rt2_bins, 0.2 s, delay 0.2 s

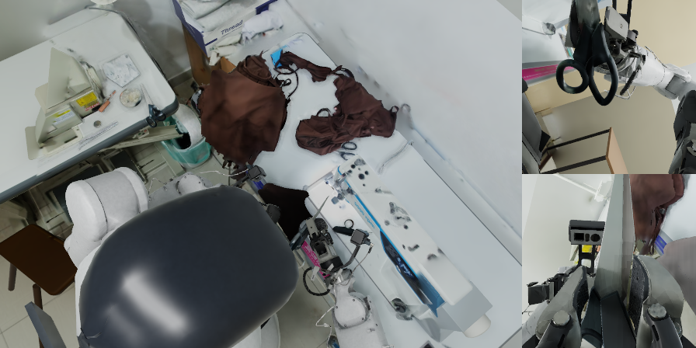R 370 25 171, 23 97 0, 44 -10 -89, 31. L 294 92 168, 54 -83 13, -31 -5 95, 101. Camera 128 -78 1167, 20 28 -94, 82 -58 0

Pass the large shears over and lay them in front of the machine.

0 131 114 114 88 103 150 255 131 128 125 134 126 121 68
